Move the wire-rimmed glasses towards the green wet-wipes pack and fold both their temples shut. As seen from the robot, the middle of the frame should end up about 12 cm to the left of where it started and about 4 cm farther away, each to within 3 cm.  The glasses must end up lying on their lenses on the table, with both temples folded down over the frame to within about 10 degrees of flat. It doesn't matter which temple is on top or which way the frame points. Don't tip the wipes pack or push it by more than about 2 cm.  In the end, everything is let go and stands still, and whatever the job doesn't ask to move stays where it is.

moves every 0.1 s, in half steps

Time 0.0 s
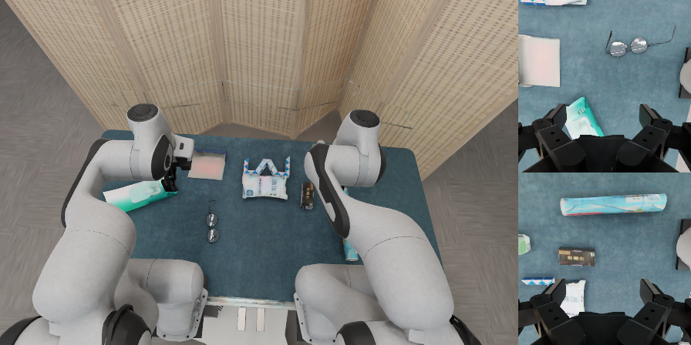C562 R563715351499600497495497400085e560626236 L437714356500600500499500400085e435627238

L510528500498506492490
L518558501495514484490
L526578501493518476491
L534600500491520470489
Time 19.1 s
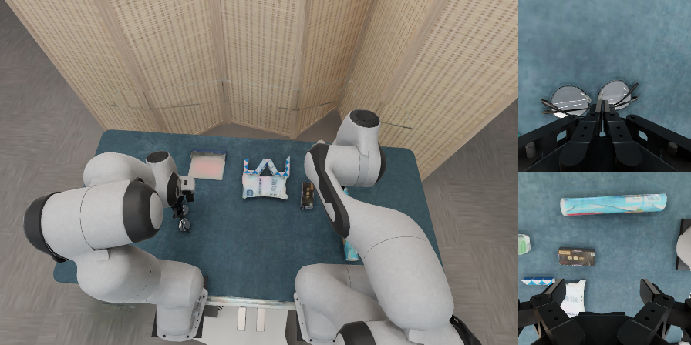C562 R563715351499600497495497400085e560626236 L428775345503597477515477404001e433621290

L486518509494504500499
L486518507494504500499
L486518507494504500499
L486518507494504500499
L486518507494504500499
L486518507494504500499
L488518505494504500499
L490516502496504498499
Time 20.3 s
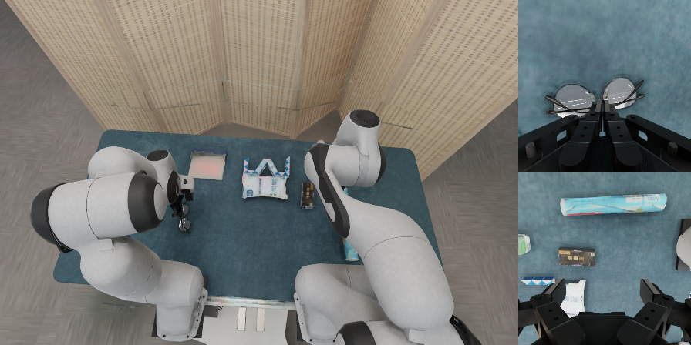C562 R563715351499600497495497400085e560626236 L426777346503597475513475404001e433622294

L496468498
L494436496
L476400501
L458372506
L428364511504502502540
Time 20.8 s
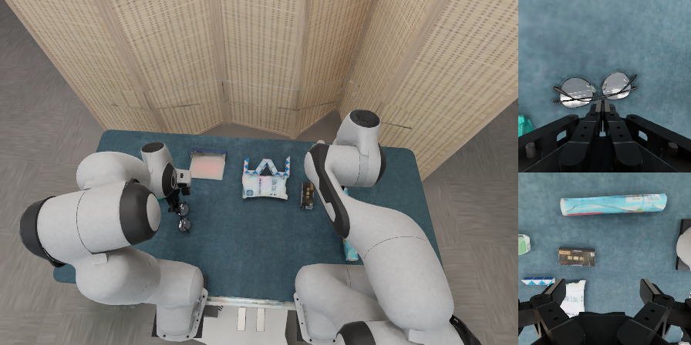C562 R563715351499600497495497400085e560626236 L424768348504596473512473405002e432621286

L404368510504500502540
L422408501502500504540
L448446492502502504540
L475476485500502504540
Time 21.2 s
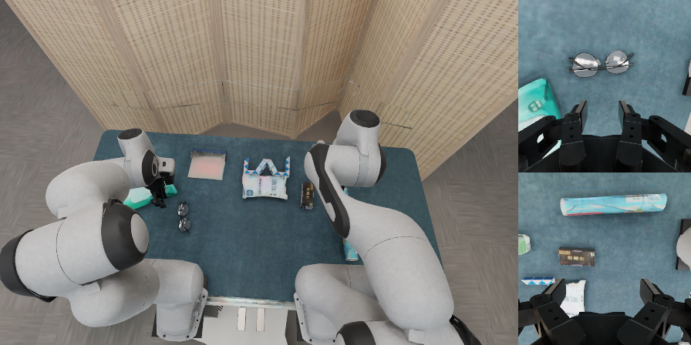C562 R563715351499600497495497400085e560626236 L414755352506597476514475404043e429620275

L489492482498504504540
L491494480496504506536
L491494480496504506524
L489494482496504506513
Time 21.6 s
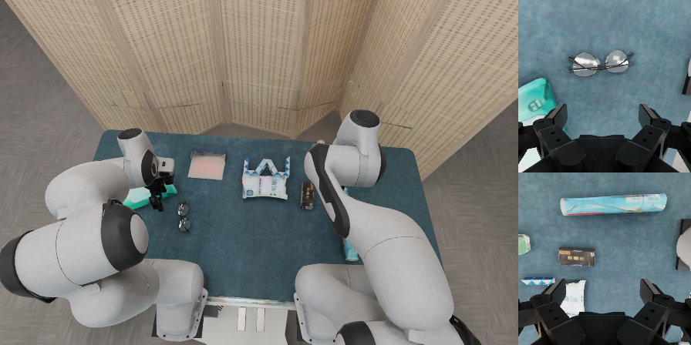C562 R563715351499600497495497400085e560626236 L414755351506597476514475404084e429620275

L491494482498504506500
L491494482498504506500
L491494482498504506500
L491494482498504504500
L491494482498504504500
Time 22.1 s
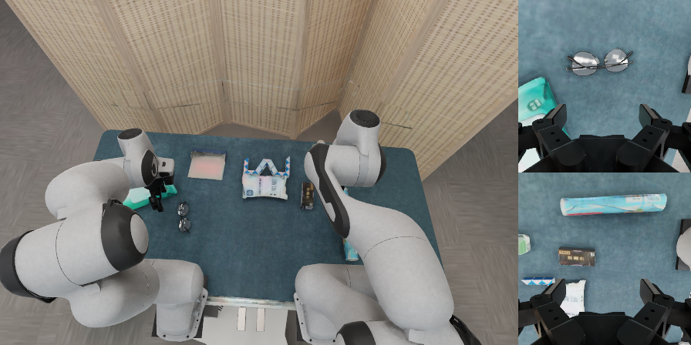C562 R563715351499600497495497400085e560626236 L414755351505597475513475404085e429620275

L493494484
L493494486
L493494486
L495494486
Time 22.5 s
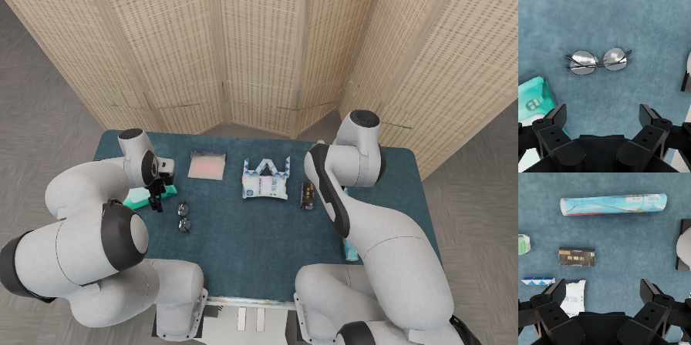C562 R563715351499600497495497400085e560626236 L414755351504597475512474404085e429620275

L495494488
L495494488
L495494488
L495494488
L495494488
L498494490
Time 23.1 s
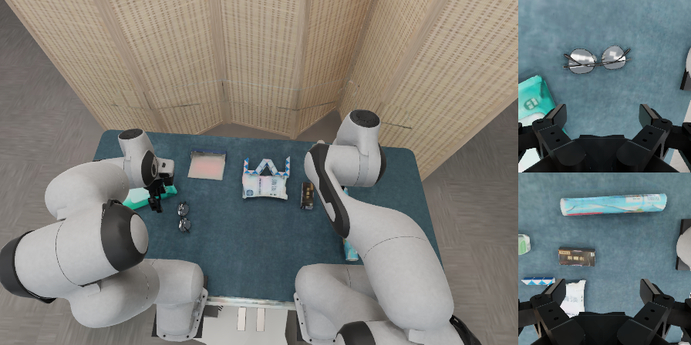C562 R563715351499600497495497400085e560626236 L413755350504597474512474404085e429620274

L500492492
L500494496
L502496498
hold
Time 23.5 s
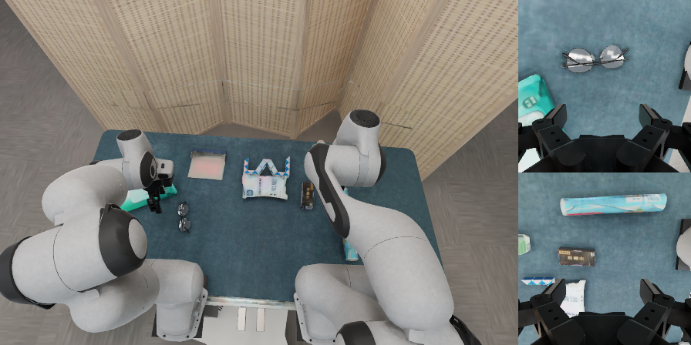C562 R563715351499600497495497400085e560626236 L413754349504597475512475404085e429620272

hold
hold
hold
hold
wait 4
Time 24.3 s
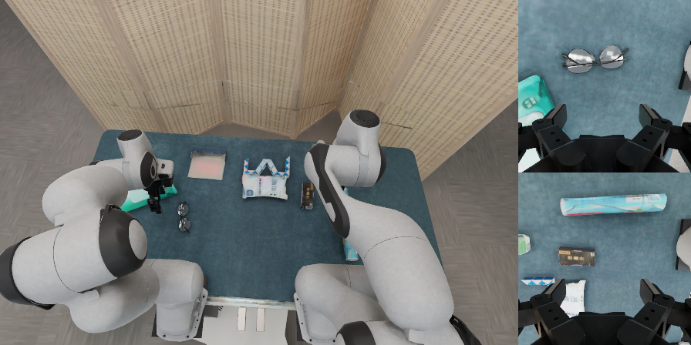C562 R563715351499600497495497400085e560626236 L413754349503597475512475404085e429620272

hold
hold
hold
hold
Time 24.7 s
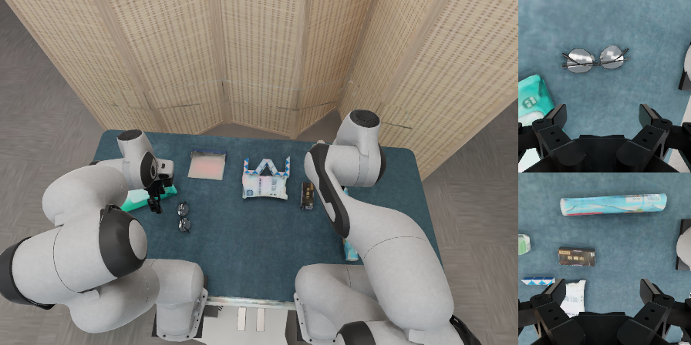C562 R563715351499600497495497400085e560626236 L413754349503597475512475404085e429620272

hold
